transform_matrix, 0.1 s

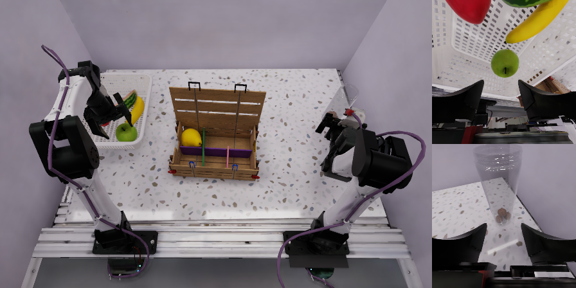R 419 -444 71, 94 -33 -13, -33 -94 -2, 86. L 369 368 109, 13 -2 -99, 52 -85 8, 86. Camera -118 14 850, 50 0 -87, 0 -100 0
right matrix: 0.116 -0.335 0.935 0.419 -0.062 -0.942 -0.330 -0.444 0.991 -0.020 -0.130 0.071; gripper: 0.086
left matrix: 0.843 0.523 0.125 0.369 0.529 -0.849 -0.016 0.368 0.098 0.080 -0.992 0.109; gripper: 0.086

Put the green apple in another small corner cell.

right matrix: 0.118 -0.335 0.935 0.418 -0.063 -0.942 -0.330 -0.444 0.991 -0.020 -0.132 0.071; gripper: 0.087
left matrix: 0.849 0.505 0.153 0.377 0.519 -0.852 -0.066 0.362 0.097 0.136 -0.986 0.102; gripper: 0.087
